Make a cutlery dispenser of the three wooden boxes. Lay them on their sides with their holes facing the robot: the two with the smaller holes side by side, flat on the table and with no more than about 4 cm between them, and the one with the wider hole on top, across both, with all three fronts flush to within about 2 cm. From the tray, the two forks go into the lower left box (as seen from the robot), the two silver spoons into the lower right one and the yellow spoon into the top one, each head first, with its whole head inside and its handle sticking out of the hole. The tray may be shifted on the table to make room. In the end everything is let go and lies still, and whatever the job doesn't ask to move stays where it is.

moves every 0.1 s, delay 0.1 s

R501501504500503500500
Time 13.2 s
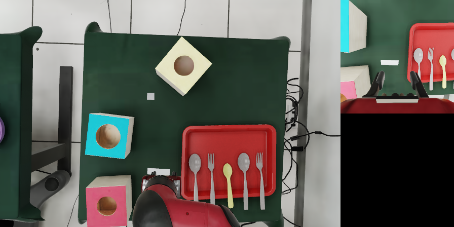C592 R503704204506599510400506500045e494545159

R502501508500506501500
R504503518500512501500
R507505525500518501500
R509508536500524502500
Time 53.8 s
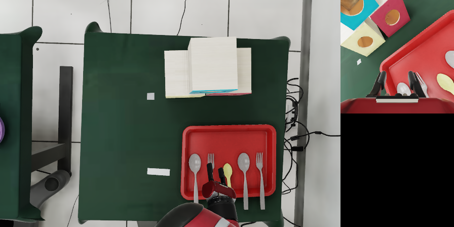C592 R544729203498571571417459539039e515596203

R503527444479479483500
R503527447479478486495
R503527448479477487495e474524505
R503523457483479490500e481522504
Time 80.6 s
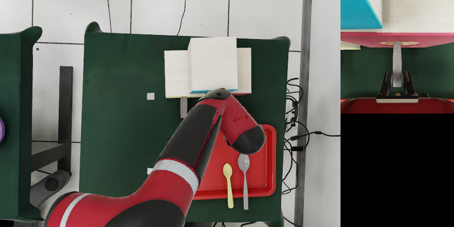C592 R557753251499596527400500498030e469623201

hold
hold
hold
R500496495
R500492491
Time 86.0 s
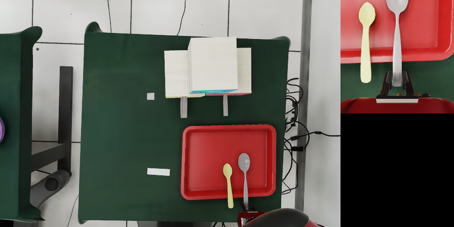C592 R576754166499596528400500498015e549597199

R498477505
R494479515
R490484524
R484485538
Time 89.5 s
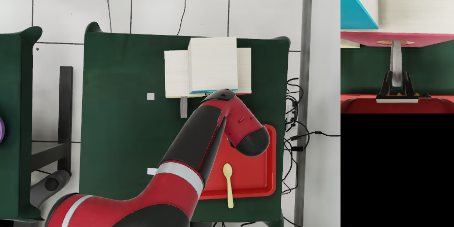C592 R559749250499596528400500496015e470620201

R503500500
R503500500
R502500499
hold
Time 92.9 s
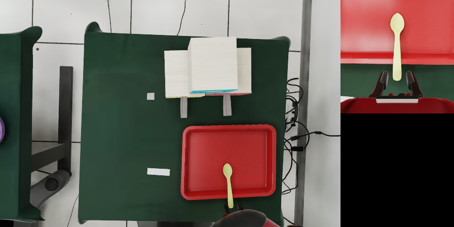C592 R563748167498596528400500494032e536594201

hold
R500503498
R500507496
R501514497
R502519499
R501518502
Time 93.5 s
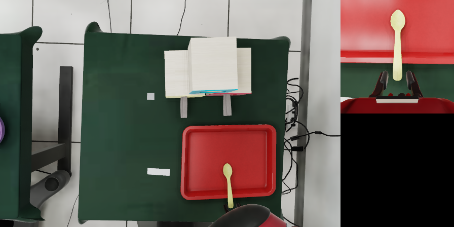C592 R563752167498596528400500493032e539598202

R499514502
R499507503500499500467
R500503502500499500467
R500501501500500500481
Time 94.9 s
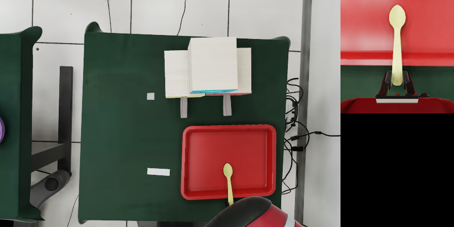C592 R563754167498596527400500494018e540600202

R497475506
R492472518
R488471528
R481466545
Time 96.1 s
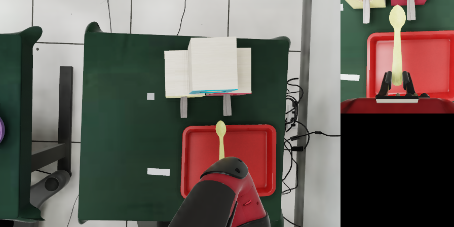C592 R545715213498596527400498501018e460579181

R481473541501496498490
R489483527
R494489518e485509496
R497496507e492507499
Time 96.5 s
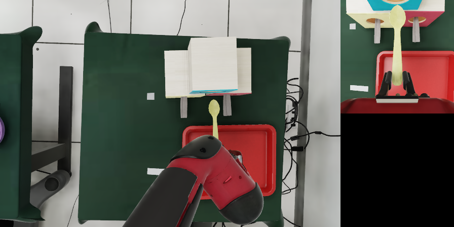C592 R540708224499596528400499498018e449582176

R500498502
hold
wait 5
R500500504
R500501509
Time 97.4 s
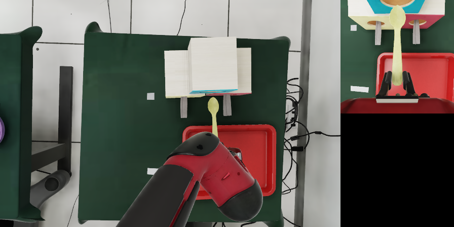C592 R540707226499596528400500497018e448584176

R499503522
R499506531
R499507537
R499508538500500500490
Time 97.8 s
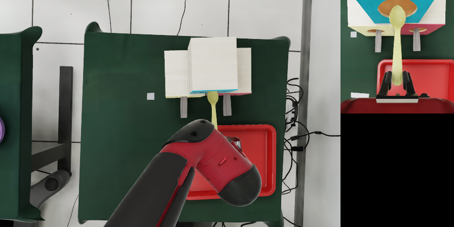C592 R540708235499596528400500498018e447588179

R500511535
R501514532
R501518526e502525513
R501520522e503525512
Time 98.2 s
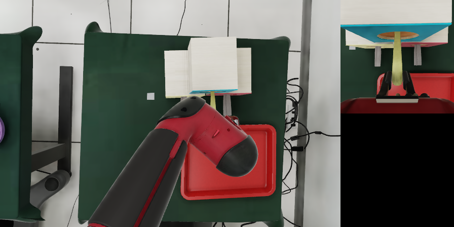C592 R539712248499596528400500498018e448596183

R502521517
R502520515
R502517511
R502514508
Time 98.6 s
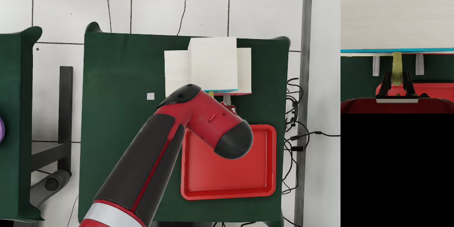C592 R539719255499596528400500498018e449604187

R502508505
R502504502
R502501501
hold
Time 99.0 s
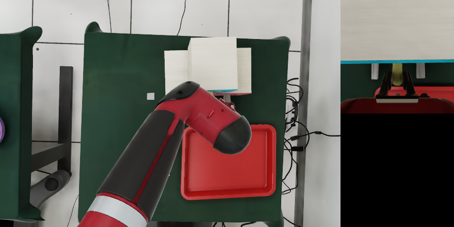C592 R539722256499596528400500498018e449606188

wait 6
R500502500500500500515
R500503500500500500515
R500502500499500500513
hold
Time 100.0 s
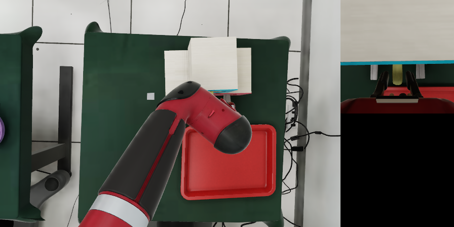C592 R539722256499596528400500498031e450606188

hold
hold
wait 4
R499496496
R500491492
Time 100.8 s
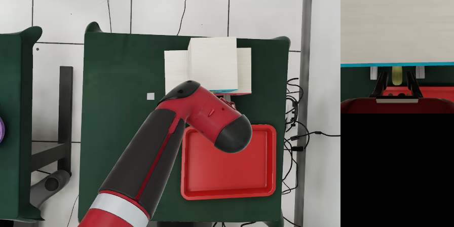C592 R539722256499596527400500498032e450606188

R500486486
R501483483
R501484476
R501485472
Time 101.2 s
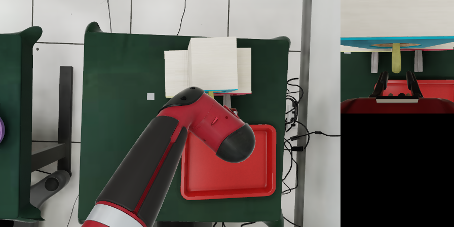C592 R540718250499596527400500497032e449602186

R500488465
R498489461
R498492469
R498493480
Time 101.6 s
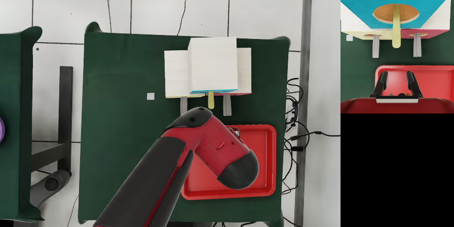C592 R540713236499596527400500498032e448594182

R499497492
R499499497
hold
hold
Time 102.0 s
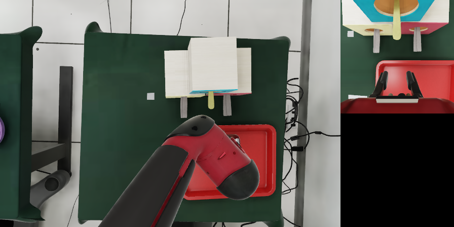C592 R540712234499596527400500498032e448592181

hold
hold
hold
hold
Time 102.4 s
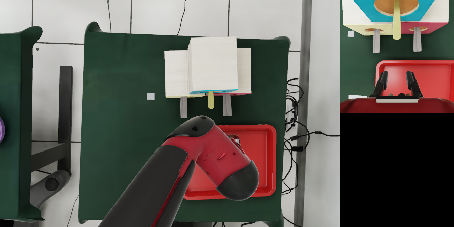C592 R540712234499596527400500498032e447591181

hold
hold
hold
hold
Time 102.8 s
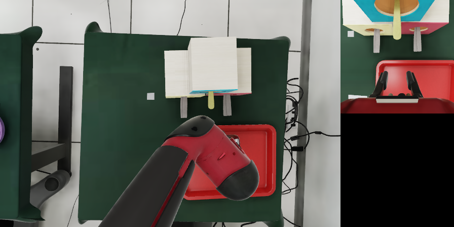C592 R540712234499596527400500498032e447591181

hold
hold
hold
hold
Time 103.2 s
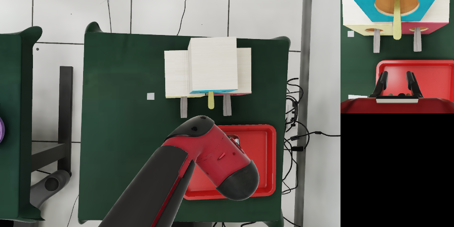C592 R540712234499596527400500498032e447591181

done
